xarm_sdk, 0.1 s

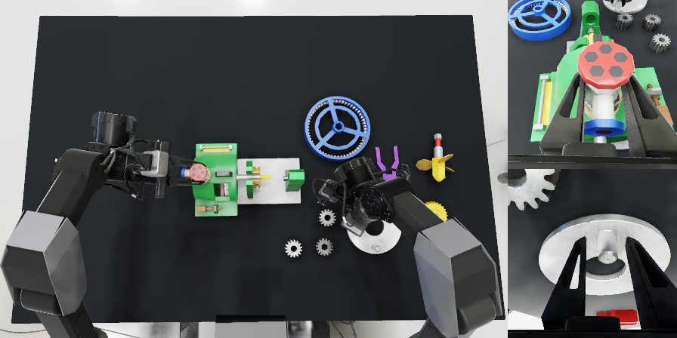R 328 -248 26, -8 -13 -99, 84 -55 1, 30. L 408 116 180, -5 -94 -33, -100 6 -1, 26. Camera 325 3 853, 14 0 -99, 0 -100 0
right.set_servo_cartesian([328.1, -248.1, 26.2, 179.6, 8.9, 56.6])
right.set_gripper_position(268)
left.set_servo_cartesian([408.4, 116.0, 180.1, -178.7, -70.8, -94.6])
left.set_gripper_position(232)

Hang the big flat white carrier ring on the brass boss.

right.set_servo_cartesian([327.1, -249.7, 23.2, 179.8, 9.3, 56.3])
left.set_servo_cartesian([408.3, 115.7, 180.0, -178.5, -70.7, -94.8])
left.set_gripper_position(0)
